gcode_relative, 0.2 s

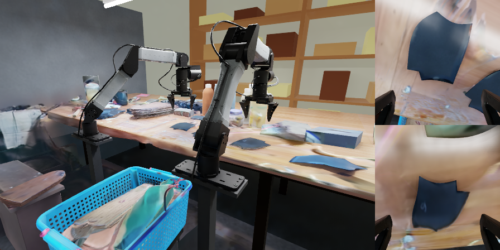R 407 -324 110, 0 -1 -100, -9 -100 1, 98. L 383 66 116, 4 2 -100, 38 -92 0, 98. Camera -457 -561 316, 78 55 -28, 58 -82 -1

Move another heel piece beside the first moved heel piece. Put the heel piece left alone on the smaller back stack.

T1 G91 G1 X0.0 Y0.0 Z0.0 A0.0 B0.0 C0.0 S98.2
T2 G91 G1 X-0.7 Y-0.1 Z-1.4 A0.0 B0.0 C0.0 S98.2
